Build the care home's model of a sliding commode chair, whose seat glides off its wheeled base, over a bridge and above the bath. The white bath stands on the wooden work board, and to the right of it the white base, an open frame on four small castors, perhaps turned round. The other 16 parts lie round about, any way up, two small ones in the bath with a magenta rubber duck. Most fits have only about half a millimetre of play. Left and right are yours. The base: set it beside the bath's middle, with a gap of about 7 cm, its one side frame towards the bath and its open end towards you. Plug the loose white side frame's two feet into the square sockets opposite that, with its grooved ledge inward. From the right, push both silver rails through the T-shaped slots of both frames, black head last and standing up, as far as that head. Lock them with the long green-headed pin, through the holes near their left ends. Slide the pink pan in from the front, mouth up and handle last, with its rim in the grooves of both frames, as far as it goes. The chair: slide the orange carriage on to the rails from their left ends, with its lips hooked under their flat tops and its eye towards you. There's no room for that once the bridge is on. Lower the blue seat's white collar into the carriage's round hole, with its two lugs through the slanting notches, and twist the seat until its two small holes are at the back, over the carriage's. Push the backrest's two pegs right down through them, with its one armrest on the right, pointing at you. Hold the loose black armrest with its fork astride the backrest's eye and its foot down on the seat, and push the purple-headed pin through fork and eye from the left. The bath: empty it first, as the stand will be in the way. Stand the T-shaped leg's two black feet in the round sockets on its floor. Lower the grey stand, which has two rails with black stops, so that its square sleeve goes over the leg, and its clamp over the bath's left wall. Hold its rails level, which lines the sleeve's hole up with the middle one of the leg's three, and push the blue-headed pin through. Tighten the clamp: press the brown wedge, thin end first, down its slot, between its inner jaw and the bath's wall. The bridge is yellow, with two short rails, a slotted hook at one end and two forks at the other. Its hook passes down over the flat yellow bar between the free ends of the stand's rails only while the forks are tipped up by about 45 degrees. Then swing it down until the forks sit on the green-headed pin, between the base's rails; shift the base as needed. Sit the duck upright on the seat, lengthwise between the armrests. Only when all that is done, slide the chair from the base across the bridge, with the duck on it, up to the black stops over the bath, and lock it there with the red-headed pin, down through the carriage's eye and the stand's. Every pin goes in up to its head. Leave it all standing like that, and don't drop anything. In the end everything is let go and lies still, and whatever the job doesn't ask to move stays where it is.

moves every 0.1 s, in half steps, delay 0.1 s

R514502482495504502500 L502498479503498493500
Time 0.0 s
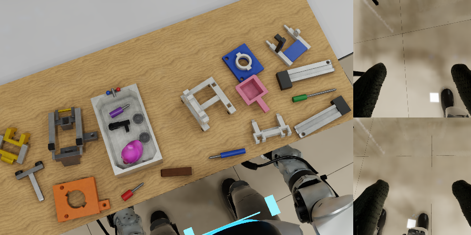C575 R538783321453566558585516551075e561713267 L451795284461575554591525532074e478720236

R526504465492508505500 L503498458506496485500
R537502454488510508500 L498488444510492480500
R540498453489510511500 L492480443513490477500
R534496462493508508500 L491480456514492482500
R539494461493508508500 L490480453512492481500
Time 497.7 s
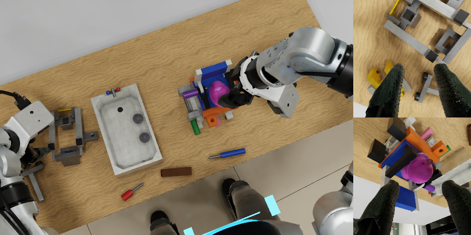C575 R518695317466594510455493411050e569643295 L426719297514597521565507425033e443672248

L478498474477536525500
L479504470480530524500
L487512473483526521500e497482490
L492510482490518515500e497482490
L502516490493510508500
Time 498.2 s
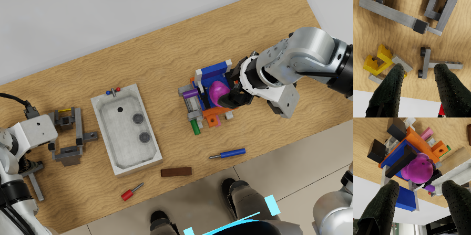C575 R518695317466593510455493411050e569643295 L422720291500600506546505411033e444671249

L505520493495504502500
L504516500
L503516499
L503514499
L503514499
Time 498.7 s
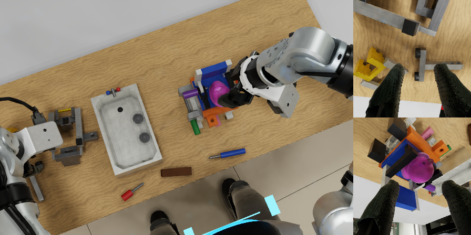C575 R518695317466593510455493411050e569643295 L422724289499600503542503410033e443671247

L503512499
L502506501
hold
hold
hold
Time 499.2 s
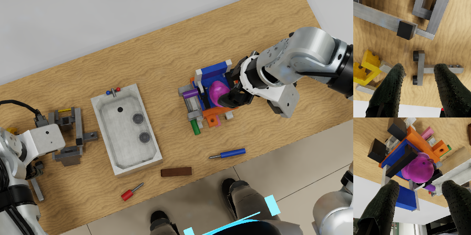C575 R518695317466593510455493411050e569643295 L423726288499600503542503410033e443672247

L499514502
L499524502502498501500
L500524500
L501518503
L501516503
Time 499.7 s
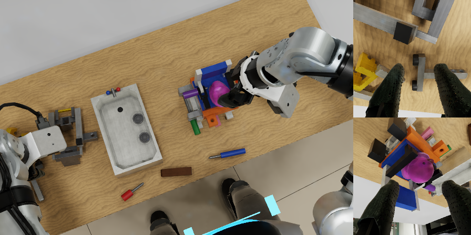C575 R518695317466593510455493411050e569643295 L423729288499600504543504410033e443673247

L499518502
L499518502
L499514502
L499510502
L499510502
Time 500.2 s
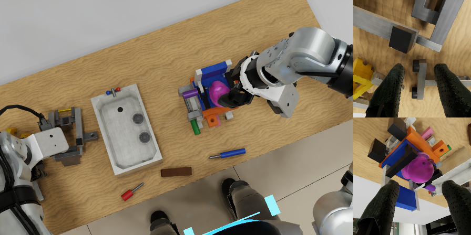C575 R518695317466593510455493411050e569643295 L423733288499600504543504410033e443675247

L499512502
L499512502
L499508502
L499504502
hold
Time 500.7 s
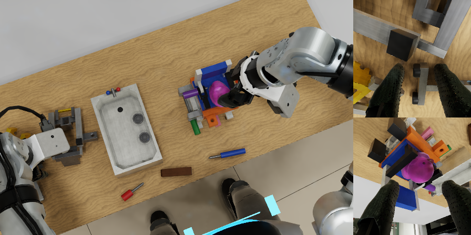C575 R518695317466593510455493411050e569643295 L423735289499600504543504410033e443676248

hold
L500502500499500502466
L502502501499500502466
L502502501500500500480
L500500500500500500485
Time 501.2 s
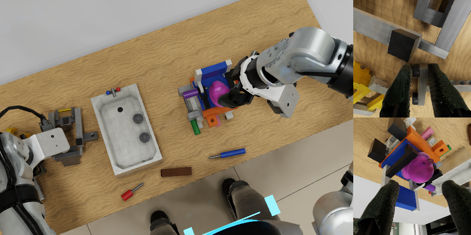C575 R518695317466593510455493411050e569643295 L423735289498600504544504410016e443676248

L500500500500502500485
L500500500500502500485
L500500500
hold
hold
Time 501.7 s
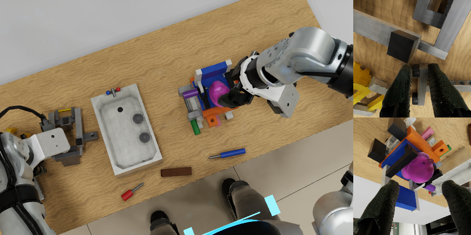C575 R518695317466593510455493411050e569643295 L423735289498600504543505410016e443675248

hold
R503480499500500500483 L505480504
R503458499500500500483 L510460508
R494444500501488509490 L527434519
R482442497503478520500 L537420527
R471442497511476528500 L547416533504492489490
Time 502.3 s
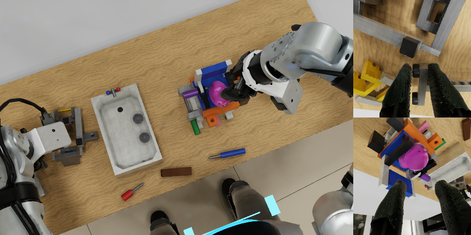C575 R517688317462592509459492409033e569641293 L426727291499600505543505410016e443672248

R465442495516478532500 L553418536509484476490
R459448490522484532500 L558426538514480465490
R457452490527490534500 L556430539516478463490
R469472490519494522500 L537452527512484475490e508474507
R472478489519498522500 L539452528512484475490e508472507
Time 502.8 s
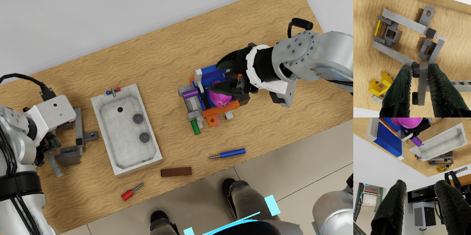C575 R510677316441579516472498404033e574641291 L436712298515598512554502416016e445666250

R473480492524502522500 L545452528512482470490
R478484491517500517500 L534466522509486478490
R478486491521502519500 L539458526512486475490
R481488495526506521500 L549446534515484472490
R484492492519504516500 L540454529513486477490
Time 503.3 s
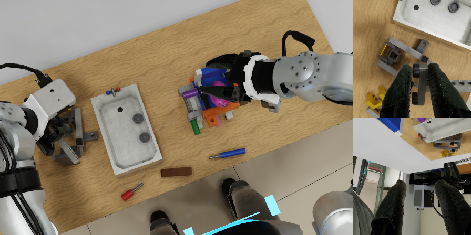C575 R505673315431566529470510405033e578642289 L444704303530593522563498423016e446662251

R479494494518504515500 L542454529512486475490
R478496500519506516500 L552450533514484469490
R484498498513504511500 L560440538519480462490e505478498
R492498499506502507500 L565440538519478462490e502480494
R499498504 L564446534517480462490
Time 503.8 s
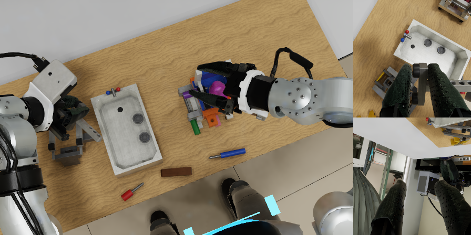C575 R502672314425554539466519408033e580644288 L453693311545581537573491432016e447660252

L559456530515480461490
L559452530518480460490
L560454528518480460490
L561456526518482460490
L560456523520482460490
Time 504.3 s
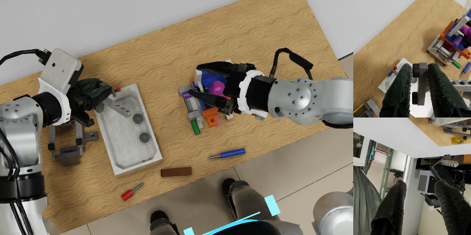C575 R501671314425554539466519408033e580644288 L464686317556562555580477444016e445661250

L556458522522482461490
L555456519522482461490
L555452517524482460490
L550454515524482460490
L544458513526482461490
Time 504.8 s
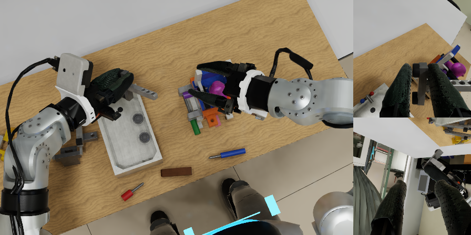C575 R501671314425554539466519408033e580644288 L474684322559540570580460455016e443670246

L542458512528482461490
L535458509528480461490e502576488
L531456508528478461490
L524454505530478462490
L518452503531476465490
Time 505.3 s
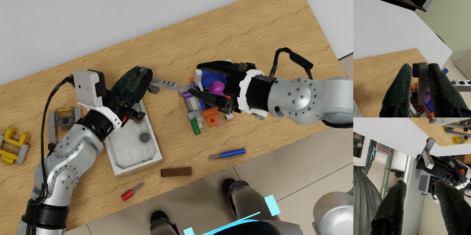C575 R501671314425553539465519408033e580644288 L481684324554515583573443463016e443684242

L513462501522486476490
L509466499522486476490e526560499
L509476499524482473490e537574499
L508480495524480471490
L500474496523480479490
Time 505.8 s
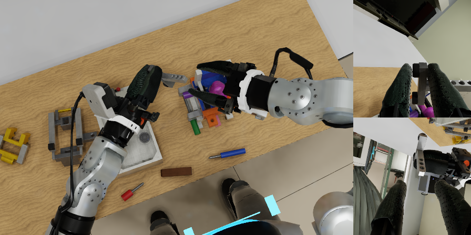C575 R501671314425553539465519408033e580644288 L485683325543494590563430466016e448698240

L502478494519486484490
L504480495514492491490e522528498
L505484493510498497490e513516499
L505484493506500500490
L503484493506500500490
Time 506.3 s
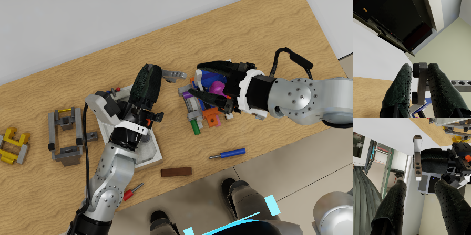C575 R501671314425553539465519408033e580644288 L485682325533484593559427466016e453705239

L505484493506502500490
L505484493506502500490
L507484494506502500490
L504484495506502500490
L505486493506502500490
L505486493506502500490
L504484495
L504484495
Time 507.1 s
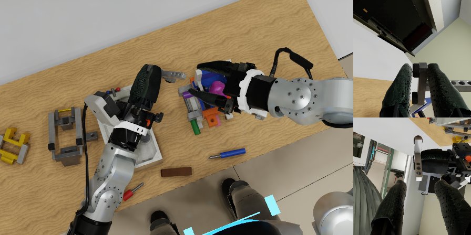C575 R501671314425553539465519408033e580644288 L485682325533484593559427466016e453705239

L504486495
L507478492508502501490
L510470487511502500490
L509470488511502500490
L508474490510502502490
L505482493506500500490
L505484493506500500490
L505482493506502500490
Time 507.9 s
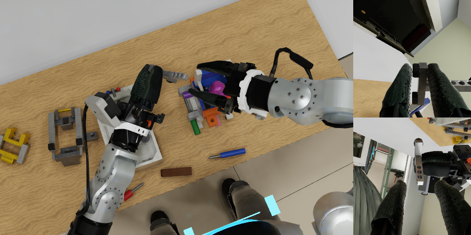C575 R501671314425553539465519408033e580644288 L485681324533482593560428465016e453705239

L505482493506502500490
L507484494506502500490
L505484493506502500490
L505484493506502500490
L507484494506502500490
L505484493506502500490
L505484493506502500490
L507484494506502500490
R485506505 L507484494506502500490
R475510510 L505484493506502500490
R476510512 L505484493506502500490
R484510513 L505484493506502500490
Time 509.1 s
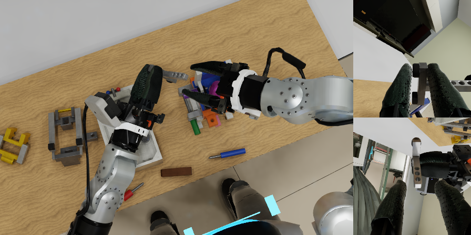C575 R498672315425554538466519408033e578644290 L485680324533482593560428465016e453705239

R487510512 L505484493506502500490
R487510510 L505484493506502500490
R489508511 L504486495
R493506508 L503492497
R493504506 L503496499
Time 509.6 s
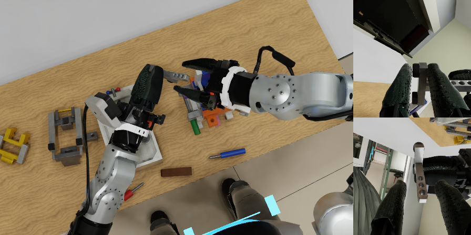C575 R495675317425554539466519408033e575645293 L486679323534481592559429463016e453705239

R493504506 L503496499
R492506505 L503496499
R492506505
R496504505
hold
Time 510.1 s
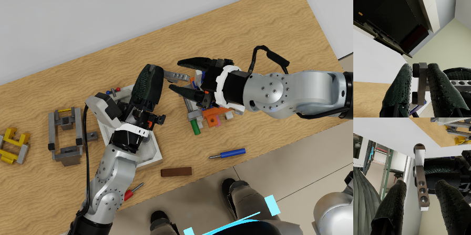C575 R494676318425554539466519408033e573645294 L486679323534480592560429463016e453705239

hold
hold
L497504503
L496510505496500499490
L493514508
L495512507
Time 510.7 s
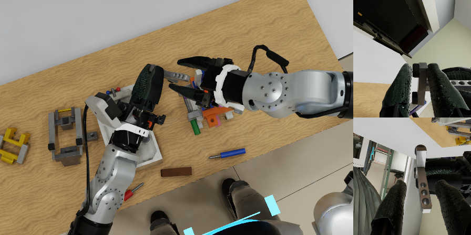C575 R494676318425554539465519408033e573645294 L486679323534480592560429462016e453705239

L499510504
L501506503
L501506503
L499506502
L500506500
L502506501
L500506500
L499506502
L502506501
L500506500
L499506502
L500506500
R498500499500500500468 L499506502
R498500499500500500468 L499506502
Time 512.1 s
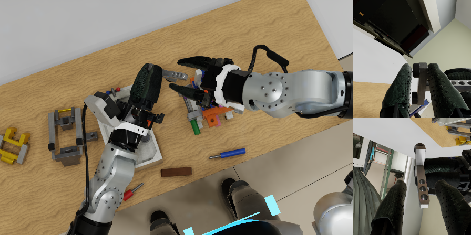C575 R494676318425554539465519408025e573645294 L485680324534480592560429463016e453705239

R500500500500500500483 L499506502
R502500501500502500491 L502506501
R500498500500502500491 L500506500
R499498502500502500491 L500506500
L500506500
L500506500
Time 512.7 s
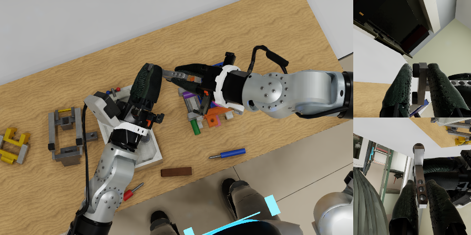C575 R493676318425554539466519408010e573645294 L485680324534480592559429463016e453705239

L502506501
L500506500
L500504500
L500504500
L502504501
L502504501
L500504500
L500504500
L502504501
L502504501
L500504500
L500504500497500501515
L502504501497500501515
L502504501497500501512
R500502494
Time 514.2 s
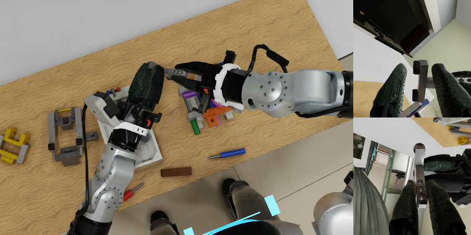C575 R494676319426554540464519409010e573645294 L485680324534481592559428464028e453705239

R500502494
R500502494
R498504493
R498504495
R498502495
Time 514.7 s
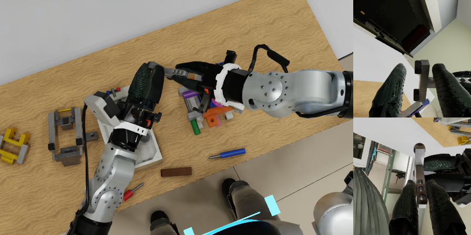C575 R494676319426553541464519409010e573645294 L485680324534482592559428464029e453705239

R500504496 L495504485
R500504496 L488506470
R500504496 L484506459
R500504496 L482500459
R487518499496504500491 L475490460505492498500
R476534501491512501491 L466482461507486498500e502508456
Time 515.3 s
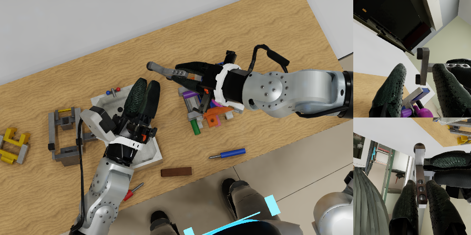C575 R493676319426553541464519409010e572646294 L483683317534483593560428465029e451705232

R464550503482524502491 L449474459509472499500e510512452
R462556509475532503491 L437470458511462500500
R464556510473534502491 L429468457513458501500
R470554512474534501491 L422470457510460502500
R476544508479528498491 L429478462508466501500
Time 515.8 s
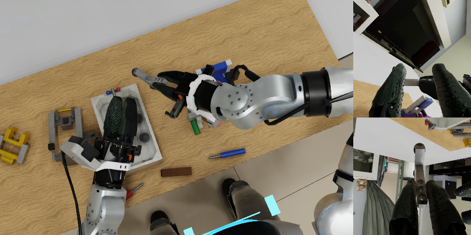C575 R485686319432558545449507414010e562649300 L471679308513478597565428476029e453706221

R478540507482526497491 L429480462508470501500
R479540505483524495491 L425488460506472500500
R480544503481524495491 L420488458504472501500
R488532504486516497491 L445490470504480501500
R491530501486516497491 L444494472502482501500
